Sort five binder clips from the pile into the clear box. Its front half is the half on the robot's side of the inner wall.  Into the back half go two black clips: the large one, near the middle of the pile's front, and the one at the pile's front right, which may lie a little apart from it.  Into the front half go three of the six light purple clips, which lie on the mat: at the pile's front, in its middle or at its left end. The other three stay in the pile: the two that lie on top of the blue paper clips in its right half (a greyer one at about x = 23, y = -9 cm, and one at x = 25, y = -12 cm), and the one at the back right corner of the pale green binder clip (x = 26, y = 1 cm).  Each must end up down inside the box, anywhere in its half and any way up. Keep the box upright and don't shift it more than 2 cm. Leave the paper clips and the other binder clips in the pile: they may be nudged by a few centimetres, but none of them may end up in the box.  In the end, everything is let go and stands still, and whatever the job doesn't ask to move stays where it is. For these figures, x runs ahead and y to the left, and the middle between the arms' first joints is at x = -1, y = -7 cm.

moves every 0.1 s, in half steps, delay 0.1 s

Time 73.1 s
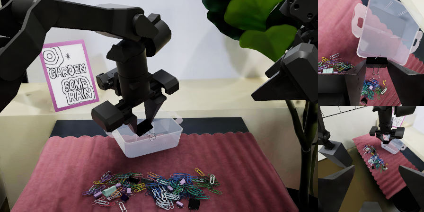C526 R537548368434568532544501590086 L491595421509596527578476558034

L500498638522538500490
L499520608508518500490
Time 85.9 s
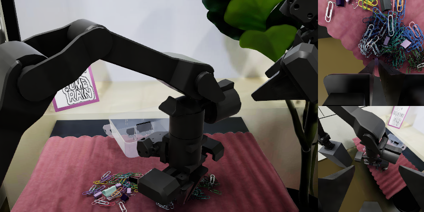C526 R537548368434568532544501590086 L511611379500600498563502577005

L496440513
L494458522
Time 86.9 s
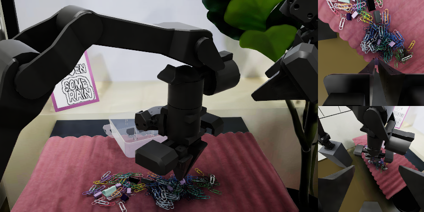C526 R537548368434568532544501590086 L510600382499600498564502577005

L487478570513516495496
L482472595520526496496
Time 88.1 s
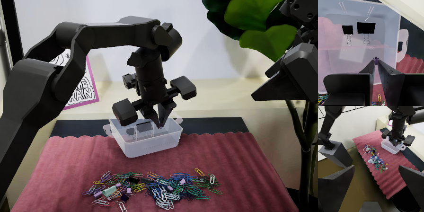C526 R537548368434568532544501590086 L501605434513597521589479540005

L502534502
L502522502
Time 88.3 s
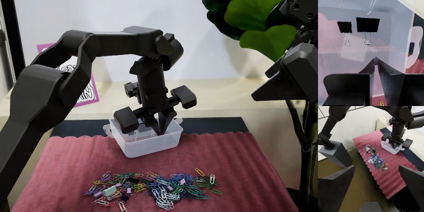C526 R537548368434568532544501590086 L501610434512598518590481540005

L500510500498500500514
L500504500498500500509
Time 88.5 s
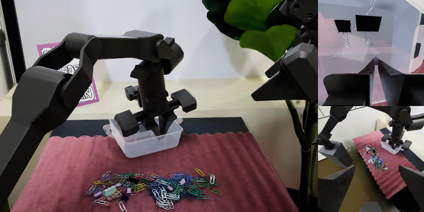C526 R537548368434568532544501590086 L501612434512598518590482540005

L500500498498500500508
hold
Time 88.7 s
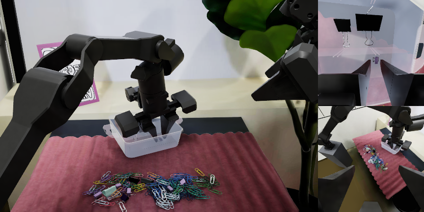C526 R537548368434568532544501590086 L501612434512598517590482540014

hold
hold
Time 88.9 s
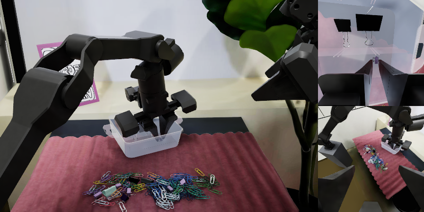C526 R537548368434568532544501590086 L501612434512598517590482540011

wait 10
L500484500504500499500
L500468500506500497500
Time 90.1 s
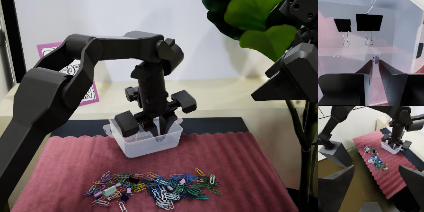C526 R537548368434568532544501590086 L501612434512598517590482540011

L499436496511500494500
L498414490513500491500
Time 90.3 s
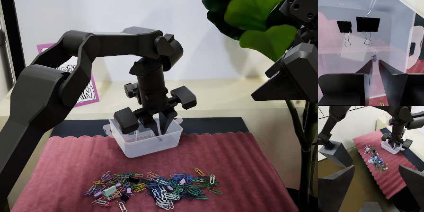C526 R537548368434568532544501590086 L501608434513597519590480540011

L489430463509504496500
L480456439502506500500
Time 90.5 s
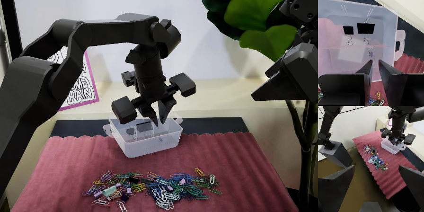C526 R537548368434568532544501590086 L501599432516596523589476539011

L471486404492518510500
L465500383483528516500
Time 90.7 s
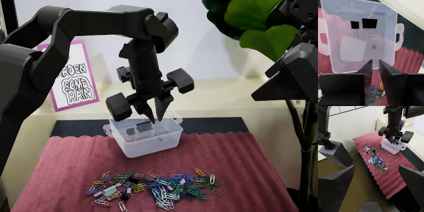C526 R537548368434568532544501590086 L498596425515596522590477536011

L463518373478536521500
L462530377476538523500
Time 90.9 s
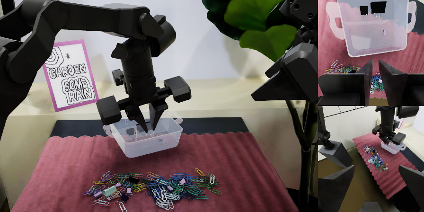C526 R537548368434568532544501590086 L495596413512598514595485527011

L466548388478534521500
L468560400481528518500
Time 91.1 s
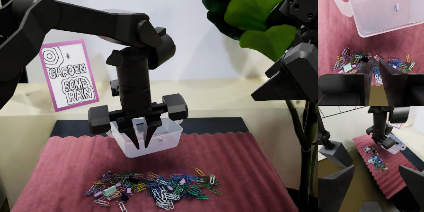C526 R537548368434568532544501590086 L491599401506600505599493515011

L476554429488516512500
L485536456497508505500
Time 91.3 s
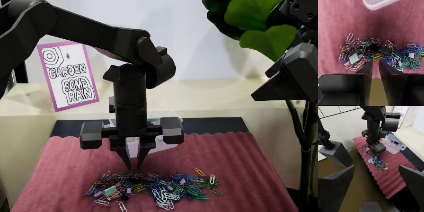C526 R537548368434568532544501590086 L488605391500600498600500507011

L494516481
L497506494
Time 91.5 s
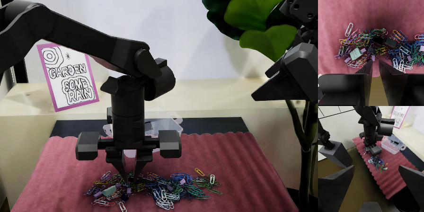C526 R537548368434568532544501590086 L487608388499600497600501505011

hold
hold
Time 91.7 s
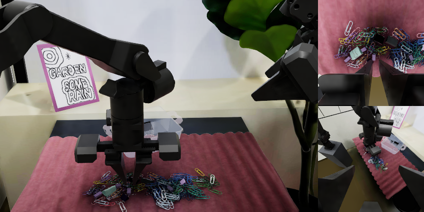C526 R537548368434568532544501590086 L487608387499600498600501505011

hold
L500512500
L496524501500502500500
L498526500
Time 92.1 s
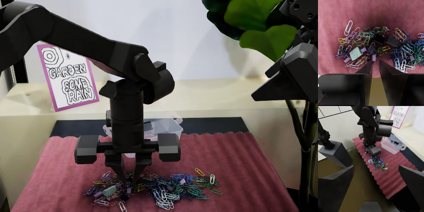C526 R537548368434568532544501590086 L487609387500600498600501505011

L498524500
L502516500
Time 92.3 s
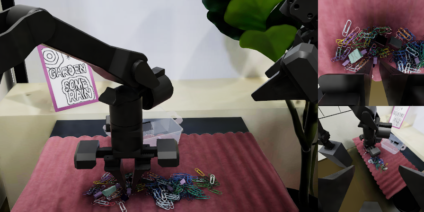C526 R537548368434568532544501590086 L486612387499600498600501504011

L500510498
L500504500500500500489
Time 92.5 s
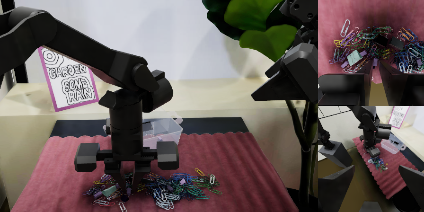C526 R537548368434568532544501590086 L486613387500600498600500504011

L502504500500500500489
L500502500500500500494
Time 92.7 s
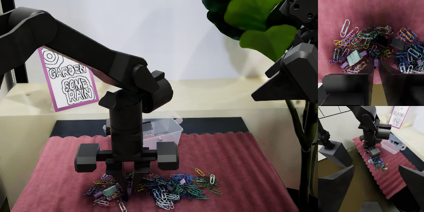C526 R537548368434568532544501590086 L486613388500600498600500504006

L500502498498500500494
L500504498498500500494
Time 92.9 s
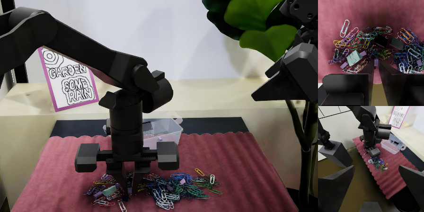C526 R537548368434568532544501590086 L486613388500600498600500504006

hold
hold
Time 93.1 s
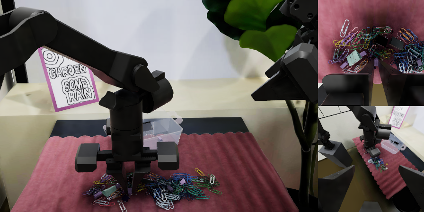C526 R537548368434568532544501590086 L486613388500600498600500504006

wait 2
L498490498
L500480498
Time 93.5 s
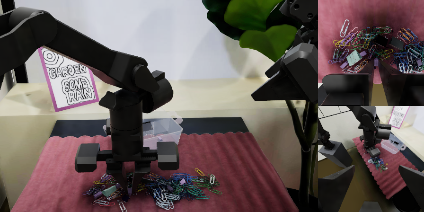C526 R537548368434568532544501590086 L486613388500600498600500504006

L500454502
L502430508
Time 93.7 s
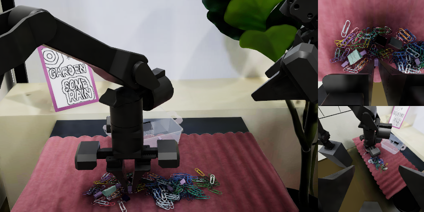C526 R537548368434568532544501590086 L487611388500600498600501504006

L503438514
L504456520
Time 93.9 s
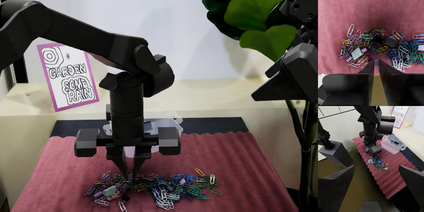C526 R537548368434568532544501590086 L487604389499600498600501504006

L503480514
L501492504
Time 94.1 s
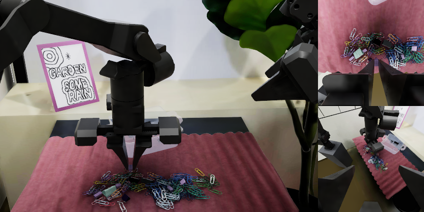C526 R537548368434568532544501590086 L487600390499600498600501504006

hold
hold
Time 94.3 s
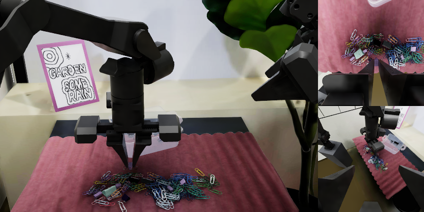C526 R537548368434568532544501590086 L487600391499600498600501505006

hold
L503492516502496498494
L506486533504492497494
L516474570512478489494
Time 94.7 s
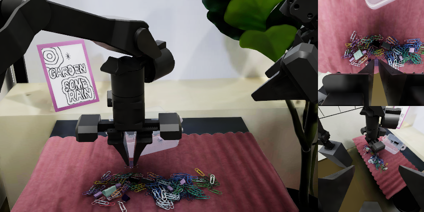C526 R537548368434568532544501590086 L487599393500600498600500505006

L519470596517466484494
L523474618521458482494
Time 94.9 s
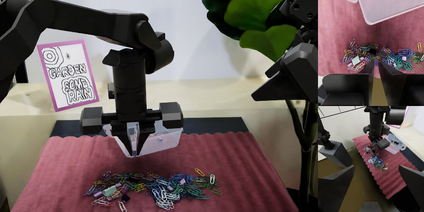C526 R537548368434568532544501590086 L489597400503600503599496514006

L526482625523454481494
L524498615516466487494
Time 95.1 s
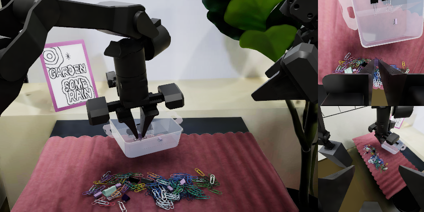C526 R537548368434568532544501590086 L491595412509599511595489528006

L520508604509480492494
L513542567498492500494
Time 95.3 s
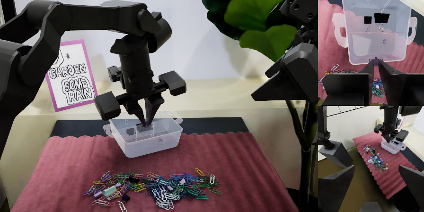C526 R537548368434568532544501590086 L494595424511598518591483538006

L507570537489496504494
L504572511487500507494
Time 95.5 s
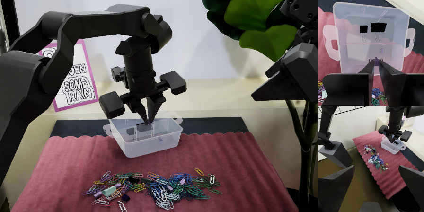C526 R537548368434568532544501590086 L495601430510598516590484540006

L501558506489500506494
L500536502493500503494
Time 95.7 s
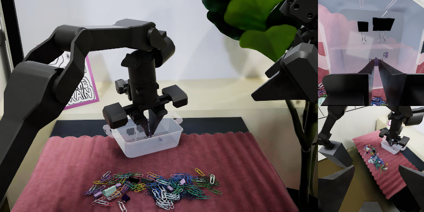C526 R537548368434568532544501590086 L495608430508599511590489541006

L500524502
L500510500498500500514
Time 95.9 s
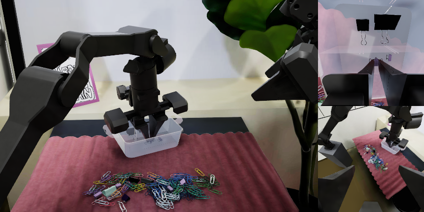C526 R537548368434568532544501590086 L495611430506599509591491541006

L500504500500500500509
L502500500500500500507
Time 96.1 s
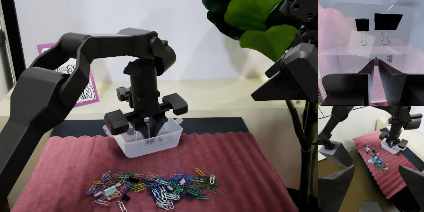C526 R537548368434568532544501590086 L495612430506599509591491541013

L500502500500500500495
hold
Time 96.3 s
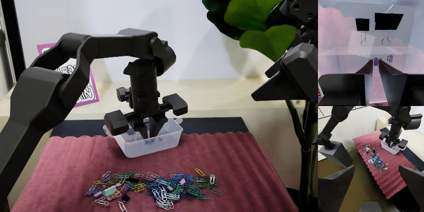C526 R537548368434568532544501590086 L495612430506599509591491541011

hold
hold
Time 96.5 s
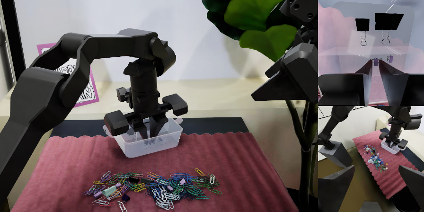C526 R537548368434568532544501590086 L495612430506599509591491541012

hold
L500482500504500499500
L498464498506500497500
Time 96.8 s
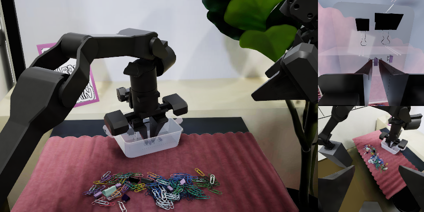C526 R537548368434568532544501590086 L495612430506599509591490541012

L497432493511500494500
L494412489517500491500
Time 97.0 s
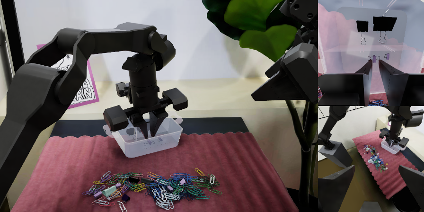C526 R537548368434568532544501590086 L495607430508599512590488541012

L477434458511516496500
L464466430503530504500
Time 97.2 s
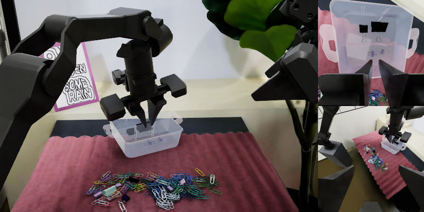C526 R537548368434568532544501590086 L494598429511598517590483539012

L450494402494564513500
L443502387494592520500
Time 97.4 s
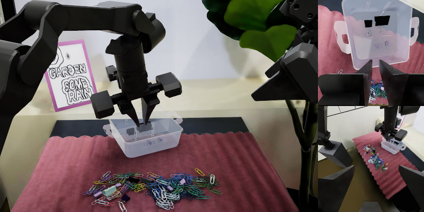C526 R537548368434568532544501590086 L490595421511598515595485526012

L443518387492606522500
L446530392490606524500
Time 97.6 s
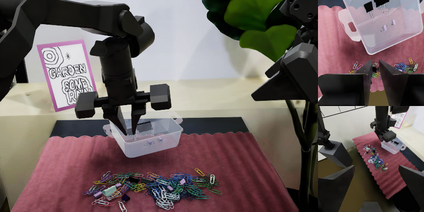C526 R537548368434568532544501590086 L484595410510599509599491492012

L448548398490598522500
L448564400490592520500
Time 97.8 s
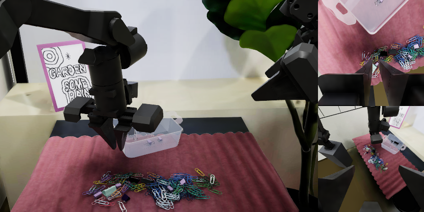C526 R537548368434568532544501590086 L479598399505600502590496457012

L462556428494558513500
L474540452497526507500
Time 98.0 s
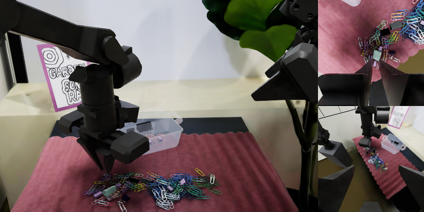C526 R537548368434568532544501590086 L475604389500600498574499433012

L488518478
L495506493
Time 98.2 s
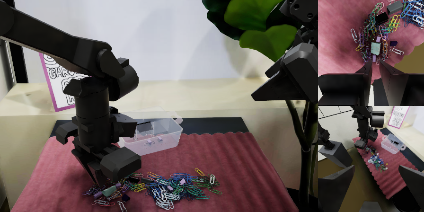C526 R537548368434568532544501590086 L473607386499600498570499429012

hold
hold
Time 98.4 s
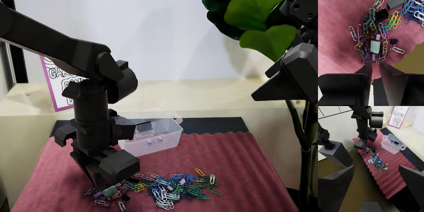C526 R537548368434568532544501590086 L473608385498600498570499429012

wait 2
L500514500
L498528500502500500500
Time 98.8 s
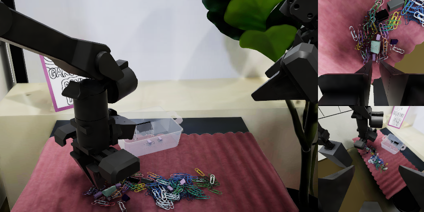C526 R537548368434568532544501590086 L473608385498600498570499429012

L498530500
L500524500
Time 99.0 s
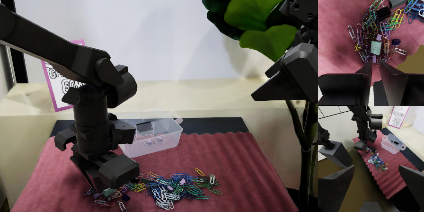C526 R537548368434568532544501590086 L472611385499600499570500429012

L500514500
L500510500
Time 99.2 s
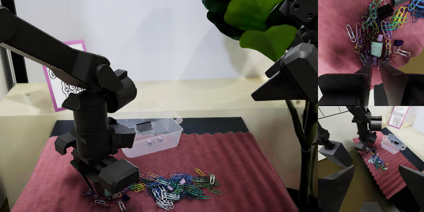C526 R537548368434568532544501590086 L472613385499600499570500429012

L500504500500500500488
L500502500500500500488
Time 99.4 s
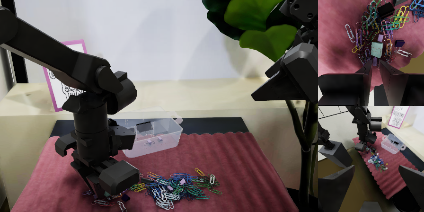C526 R537548368434568532544501590086 L472613385499600499570500429009

L498502500500500500495
L500500500500500500495
